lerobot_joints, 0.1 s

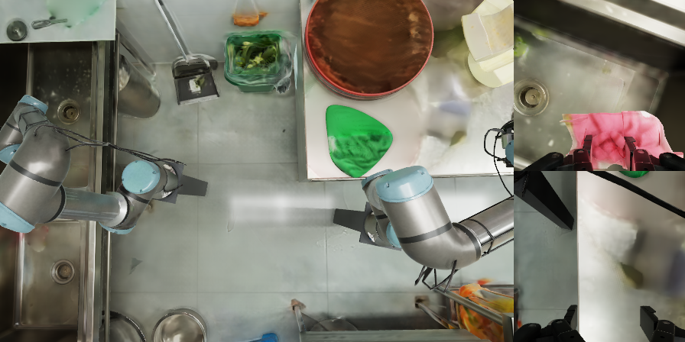R joints 33 -101 116 -104 -90 21, 328 -707 224, 0 0 -100, 98 21 0, 70. L joints 160 -79 120 -131 -90 -52, 32 943 65, -1 0 -100, -84 -53 1, 36. Camera 6 3 1378, 8 5 -100, 20 -98 -4
{"right_j1.pos": 33.5, "right_j2.pos": -101.3, "right_j3.pos": 115.9, "right_j4.pos": -104.4, "right_j5.pos": -90.1, "right_j6.pos": 21.5, "right_grip.pos": 80, "left_j1.pos": 160.5, "left_j2.pos": -79.0, "left_j3.pos": 120.3, "left_j4.pos": -131.2, "left_j5.pos": -89.6, "left_j6.pos": -51.8, "left_grip.pos": 41}

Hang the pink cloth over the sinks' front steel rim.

{"right_j1.pos": 33.5, "right_j2.pos": -101.3, "right_j3.pos": 115.9, "right_j4.pos": -104.4, "right_j5.pos": -90.1, "right_j6.pos": 21.5, "right_grip.pos": 80, "left_j1.pos": 158.7, "left_j2.pos": -83.0, "left_j3.pos": 124.1, "left_j4.pos": -130.9, "left_j5.pos": -89.7, "left_j6.pos": -31.5, "left_grip.pos": 0}
